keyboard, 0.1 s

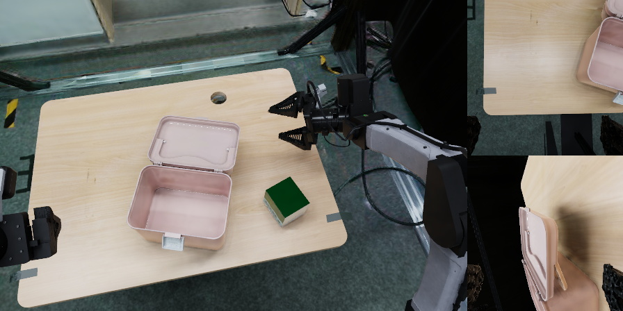R 112 667 459, -90 37 21, 33 92 -20, 94. L -321 491 140, -7 88 47, 99 -1 16, 94. Camera 810, 0 88 48, 100 0 0

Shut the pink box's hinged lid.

R> a2 f2 s1 j1
